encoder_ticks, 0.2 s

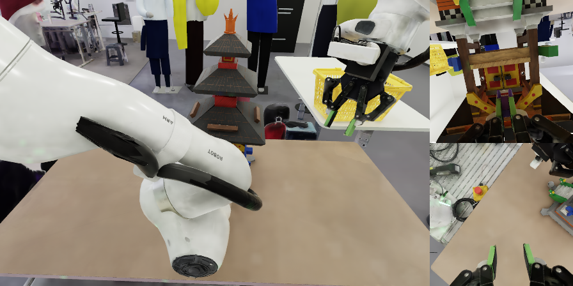R joints 40 -27 -23 -122 11 90 -110, 353 -248 315, -25 28 -93, 75 66 0, 42. L joints -40 -3 -22 -145 113 116 34, 416 8 180, 98 -11 -14, 11 99 -1, 12. Camera -101 18 577, 82 1 -57, 3 -100 2
2501,1746,1782,657,2172,3068,798,42,1588,2014,1793,393,3337,3371,2433,12

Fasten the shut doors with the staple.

2501,1746,1782,657,2172,3068,798,42,1592,2023,1796,401,3343,3373,2433,0
